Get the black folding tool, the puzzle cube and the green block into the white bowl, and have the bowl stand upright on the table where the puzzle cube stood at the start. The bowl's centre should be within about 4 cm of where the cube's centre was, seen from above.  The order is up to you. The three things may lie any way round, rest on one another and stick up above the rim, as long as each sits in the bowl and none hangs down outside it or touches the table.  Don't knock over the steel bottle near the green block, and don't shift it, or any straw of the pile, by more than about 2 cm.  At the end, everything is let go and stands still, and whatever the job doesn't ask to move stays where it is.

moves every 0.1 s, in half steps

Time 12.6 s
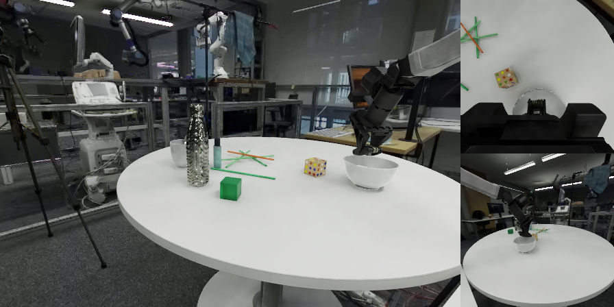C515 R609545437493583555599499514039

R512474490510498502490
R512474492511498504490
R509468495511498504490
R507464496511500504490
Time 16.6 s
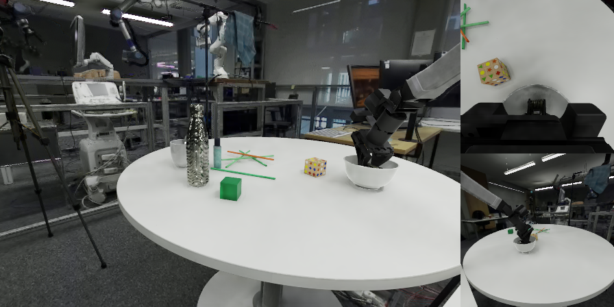C515 R612560437492582556599500514039

hold
hold
hold
hold
R500498503500500500514
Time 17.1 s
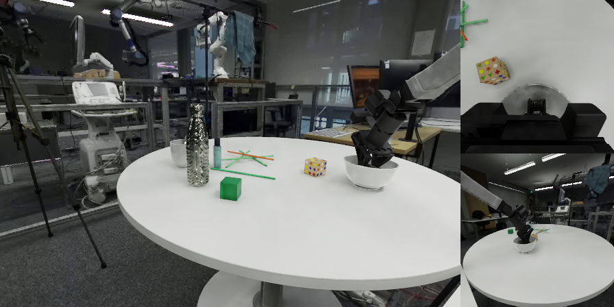C515 R612561437492583556599500514039

R500498503500500500512
R498498504501500502511
R498496504
R498496504
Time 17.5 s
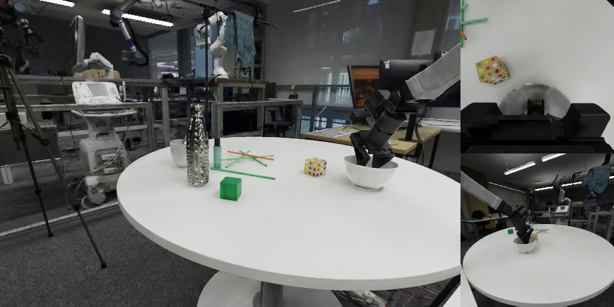C515 R612561436492583555599500514048

R500496503
R500496503
R500496503
R500488503
R500478503
R500458506
R498440507
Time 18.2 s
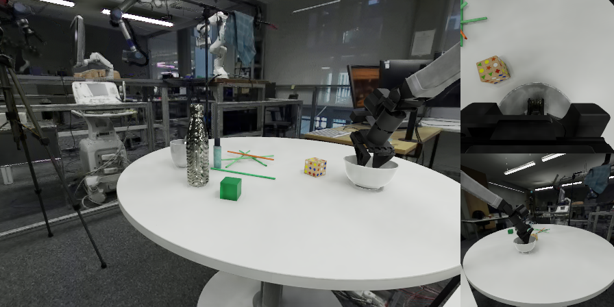C515 R612559436492584553599500514048

R498416510
R499396511508500501500
R493378514510498502500
R489368518513496502500
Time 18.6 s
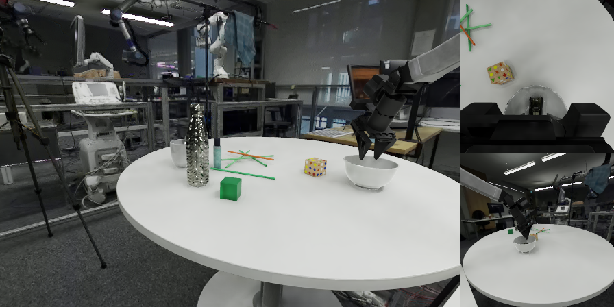C515 R612548437493586551599500515048

R467390523514484504500
R447416524513472502500
R430456520507460502500
R413488519501452502500
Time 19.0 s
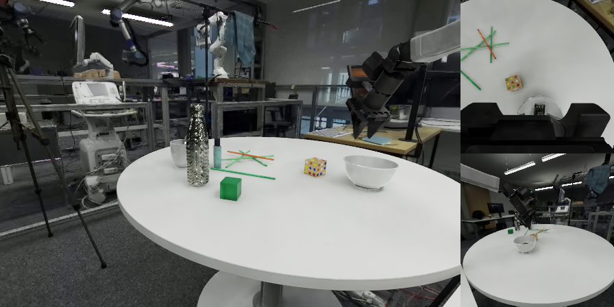C515 R606534443485581556597500526048

R414522516497452500500
R418536512494454500500
R421540512496458498500
R426534516498464501500
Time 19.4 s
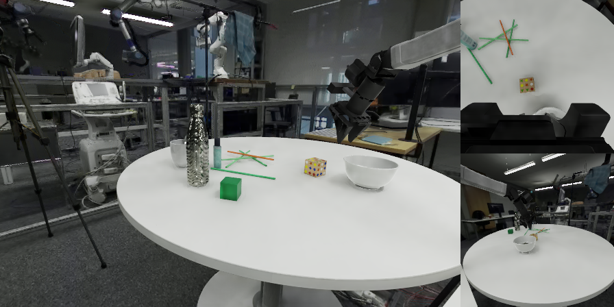C515 R594539446474583550589500546048

R445524510501474502500
R460526508501484502500
R467526507500490500500
R470532505497492500500
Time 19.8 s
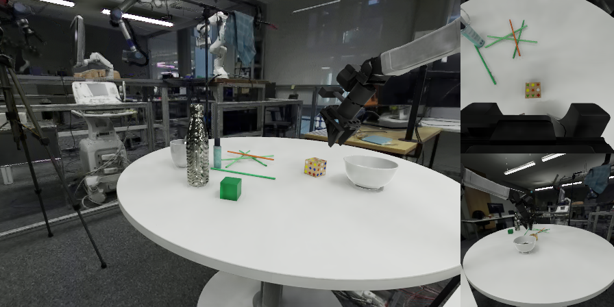C515 R589543448470582549585500552048

R472534501497492500500
R477524501498494501500
R480520498498496501525
R480524496497496500525
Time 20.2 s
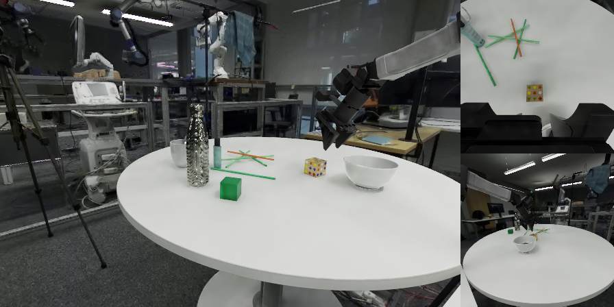C515 R586545449469581549585500553068

R480530496496496498513
R481534493494496500500
R484532493
R488526492
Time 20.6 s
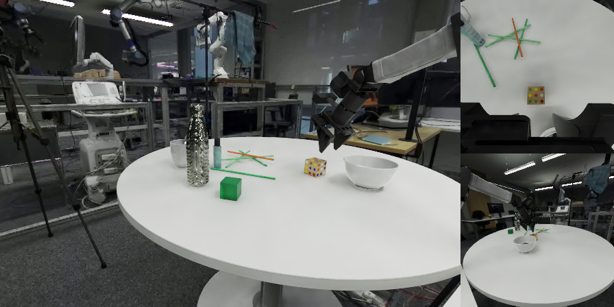C515 R585547450468581549584500554074

R490522488
R490522488494498500500
R490522488494498500500
R491522487493498498500
R491522487493498498500
R492520488
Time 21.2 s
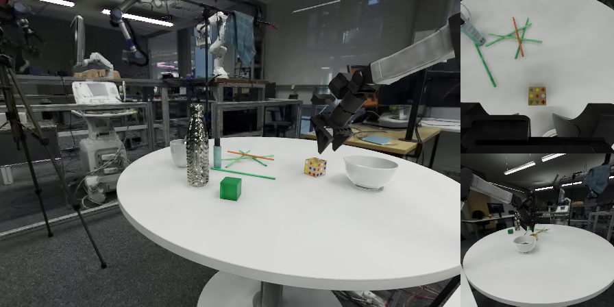C515 R584548450468582548583500555074

R497516490
R502510493
R502508493
R503508495
R503506495
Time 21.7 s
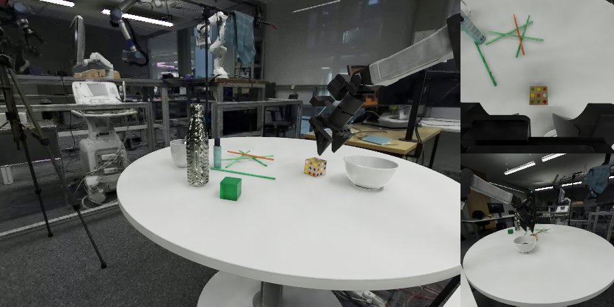C515 R583549449468582547583500555074

R502504496
hold
hold
hold
R497502508
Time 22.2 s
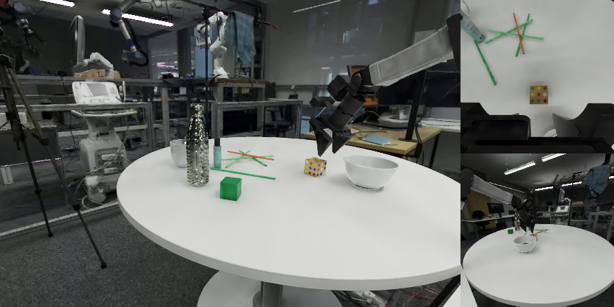C515 R583550449468583547583501555074

R492504518
R483504536
R474494556
R468484570511500504500
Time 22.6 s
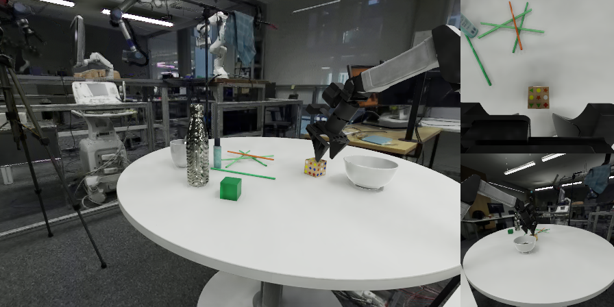C515 R582556452470585543583502555074

R466482571512500505500
R472496556511500504500
R477508541508500503500
R485502529508500503500
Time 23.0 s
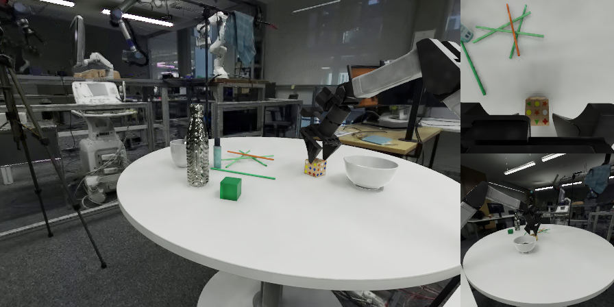C515 R579560457470585543583502555074

R487498527510500502500
R488492526511500504500
R490496522510500502500
R493500514507500502500
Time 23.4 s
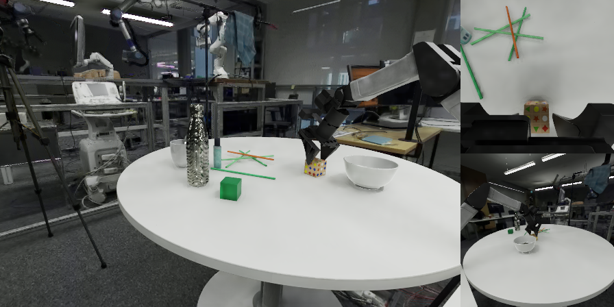C515 R578561459469583545583501555074

R495506510
R497512505
R498516504
R497520503
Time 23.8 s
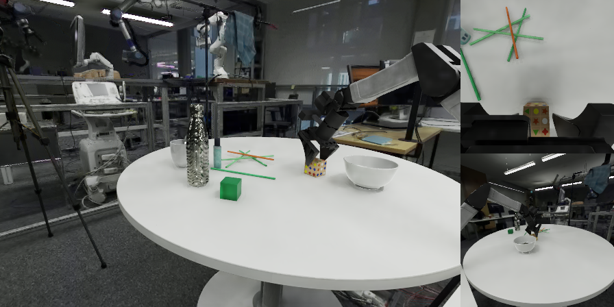C515 R578562460468583546583501555074

R497518503
R497510503
R497504505
R497500505
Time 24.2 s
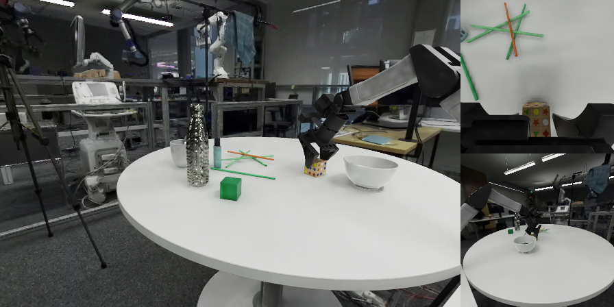C515 R578564460468583546583501555074

R497500505
R497500505
hold
hold
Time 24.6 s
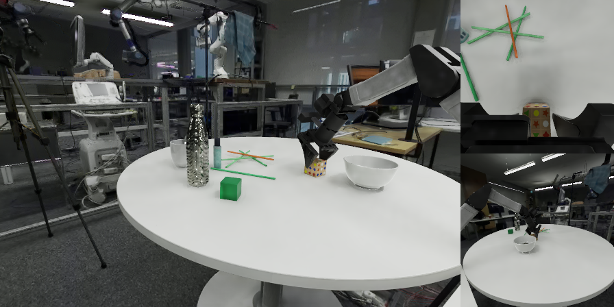C515 R578564460468583547583501555074

hold
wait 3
R501500502500500500460
R501500502500500500460
R501498502500500500460
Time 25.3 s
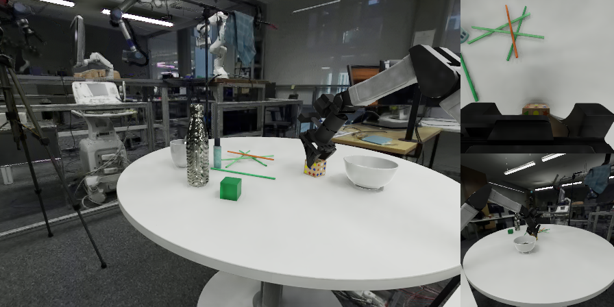C515 R577564460468582547583501555051

R501498502500500500460
R501498502500500500460
R501498502500500500460
R503490500
R503480500
R503458497
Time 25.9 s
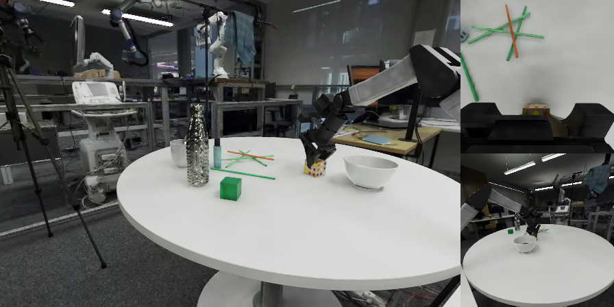C515 R578564460468583546583501555051

R503436497
R503404500
R502372509510502502490
R510344512512508505490
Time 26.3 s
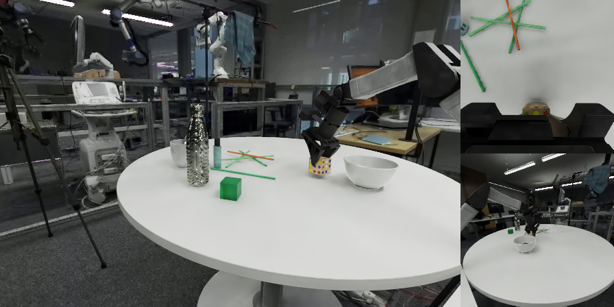C515 R580559455471588538583503555051

R523328509514514504490
R518358511515512505490
R529368506514518504490
R549372495508526501490
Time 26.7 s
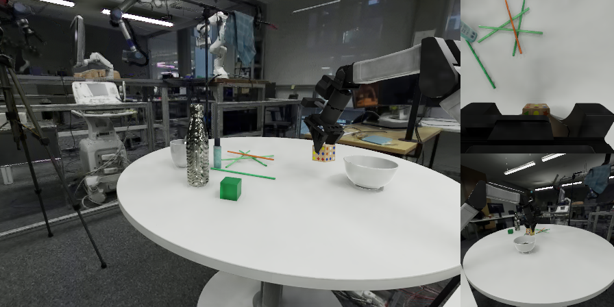C515 R582548452475591534586504551051

R566376488504532499490
R574380494507538499490
R577394489506540498490
R579402482503540497490
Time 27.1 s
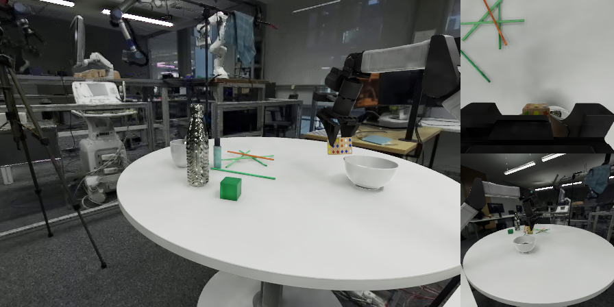C515 R593542447486595527593504536051

R579414482505538496490
R573422487507534496490
R556428494511526498490
R546440492513518500490
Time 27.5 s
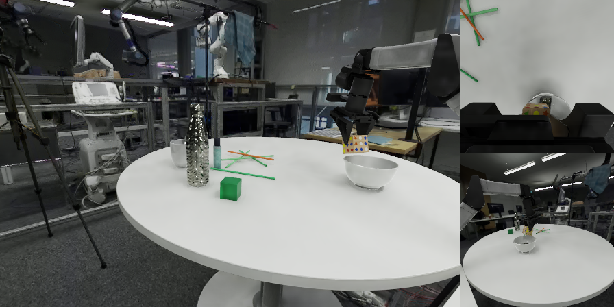C515 R603540444494597523598501521051

R539450493514512501490
R538458489513510502490
R538462492511510501490
R529460494511508501490
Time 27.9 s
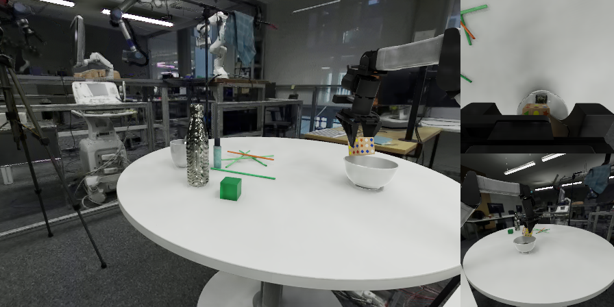C515 R607542442495597522599501517051

R524458498514506501490
R520456499514504501490
R521456497514504501490
R523458499514504501490
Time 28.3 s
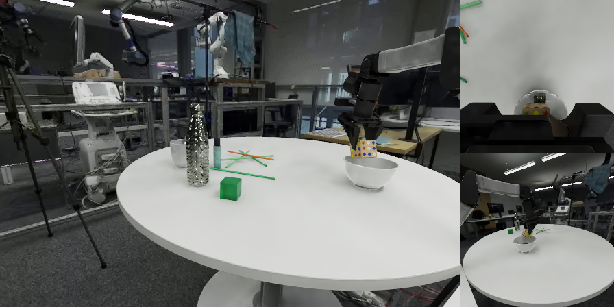C515 R608544441496598522599501516051

R523460499514504501490
R521456500514504501490
R517450501514502501490
R513446502515502503490
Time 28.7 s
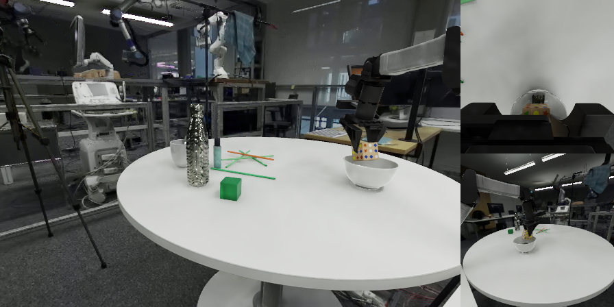C515 R610545441496598521599501515051

R511446504515502503490
R511446504515502503490
R511446504515502503490
R510450502514500501490
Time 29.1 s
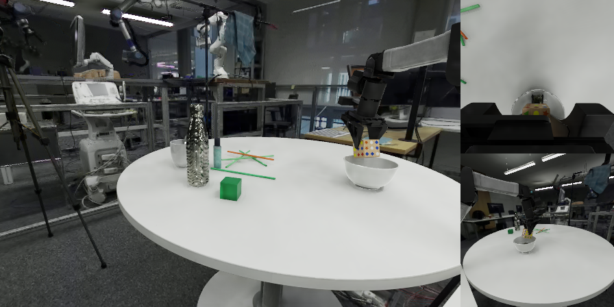C515 R611542441495597525599501514051

R506466500508500501490
R503486500
hold
R501506502
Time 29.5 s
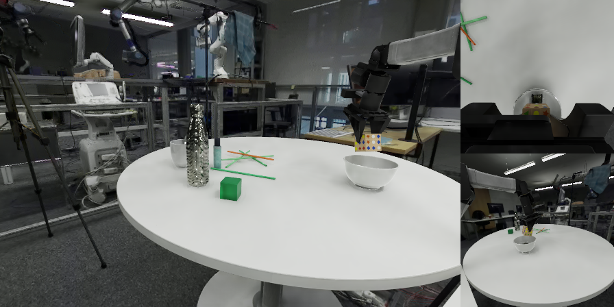C515 R611538441495596528599501514051

R501506502
R501506502
R501506502
R500504503
R500504503
R500504503
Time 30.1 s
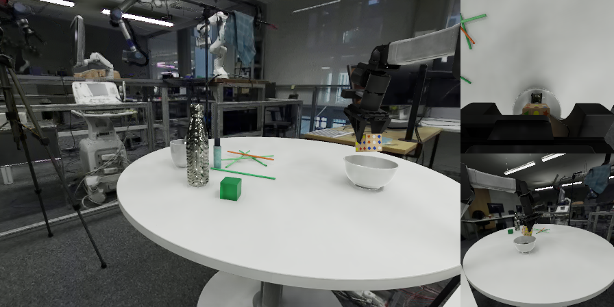C515 R611538441495596528599501514051

R500504506
R498504504
R500506503
R498506501
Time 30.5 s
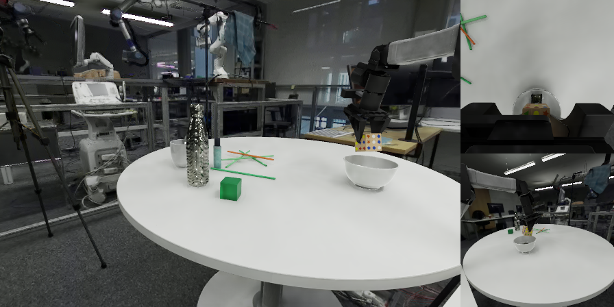C515 R611538441495596528599501514051

R498504501
hold
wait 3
R500508500
R503516500
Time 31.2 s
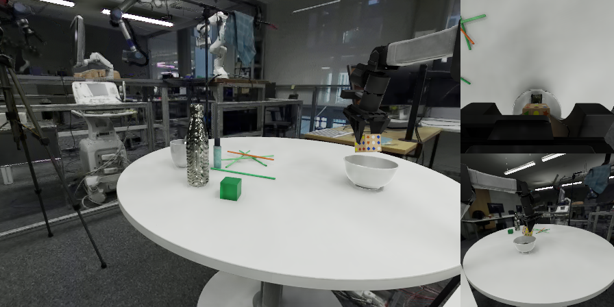C515 R611538442495596528599501514051

R503536500
R506554495
R508548485493500498490
R507542486
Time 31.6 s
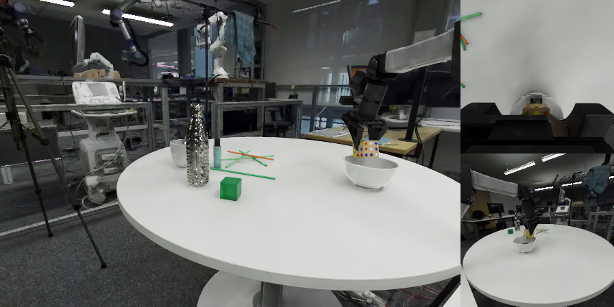C515 R611544444495596529599501514051

R503538492
R504540489
R504538486
R504528486
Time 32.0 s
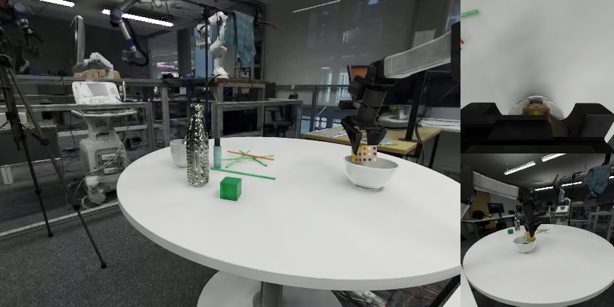C515 R611548444495595530599501514050

R504526486
R504528489
R505532488
R504536486
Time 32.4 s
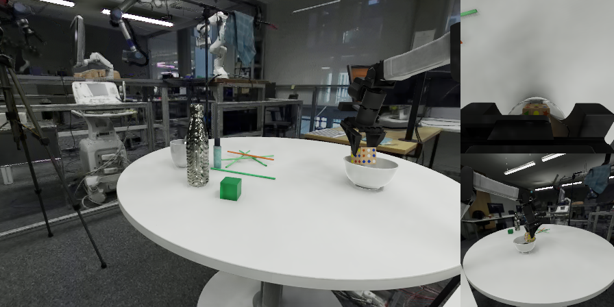C515 R611550445495595530599501514050

R505536485
R505530485494500500490
R505524485494500500490
R505522485494500500490
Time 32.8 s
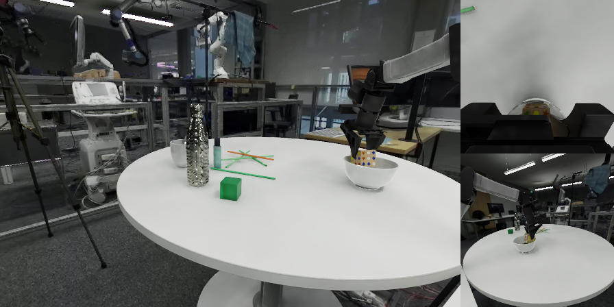C515 R611552445495595530599501514050

R504518486
R503518485494498500490
R502512487
R500506494
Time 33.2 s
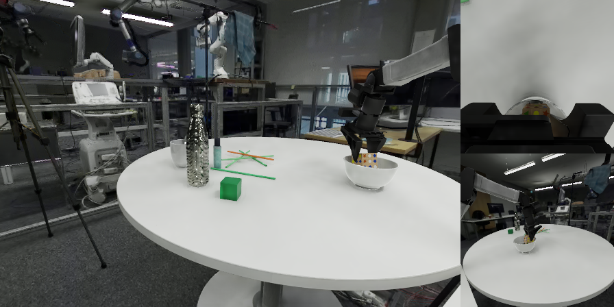C515 R612554443495596528599501514050

hold
hold
R500500497500500500516
R500500497500500500516
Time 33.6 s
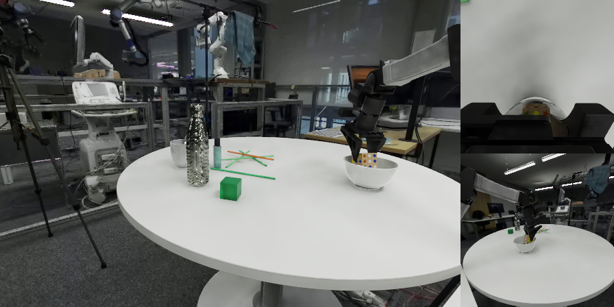C515 R612554443495596528599500515058

R500500497498500501516
R497494500
R498492501
R498492501
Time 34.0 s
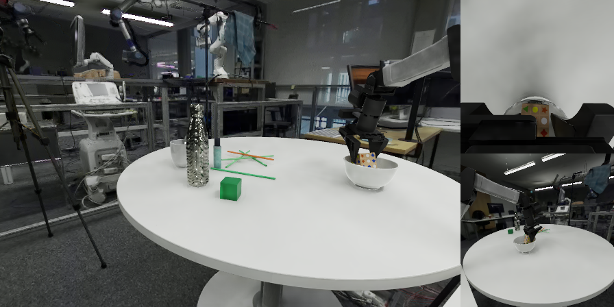C515 R612555443496596527599500514067

R498494501
R497492503
R497484500
R497474497
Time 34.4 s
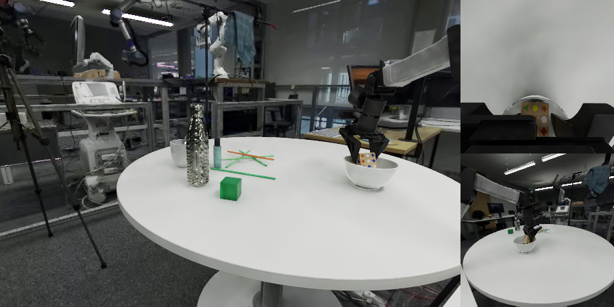C515 R612555441496597526599500514067

R499452493
R499430493507500502500
R497400490511500501500
R492378488517500501500
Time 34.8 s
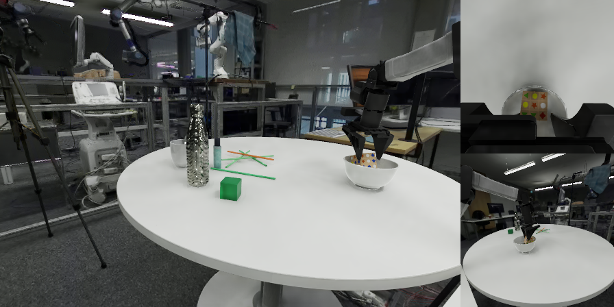C515 R613549437497598521599500514067

R473392484527500495500
R455416478533498490500
R439460468533498483500
R438500461526500481500
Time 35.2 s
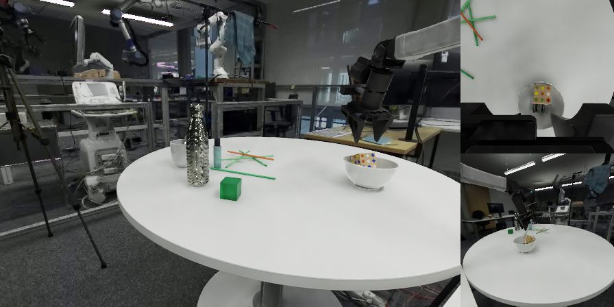C515 R606536434499593538598494518067

R457518468518504482500
R475518474516508481500
R482506482517508483500
R485498486518508487500
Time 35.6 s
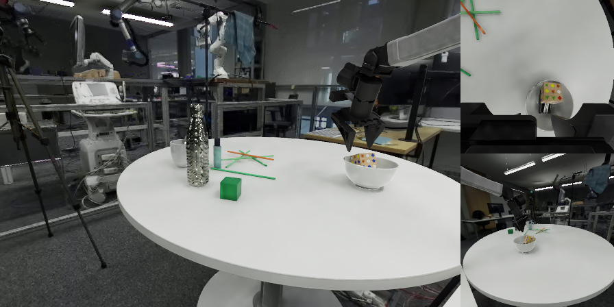C515 R600541430506590544597484519067

R483494486518506490500
R487494488513506491500
R488496489512506492500
R488496492513506494500
